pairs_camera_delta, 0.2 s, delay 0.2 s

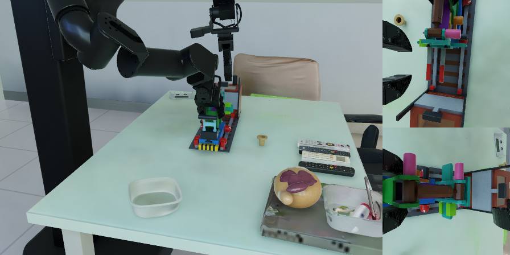R 77 -49 1301, 16 41 90, 97 7 -21, 42. L 145 -198 1388, 12 89 45, 13 -46 88, 39. Camera 556, 0 -93 -37

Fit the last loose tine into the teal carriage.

R: grip=-42 | L: position x=-25 y=-29 z=+47 rotation rx=+3.2 ry=-2.6 rz=-9.1 grip=+1
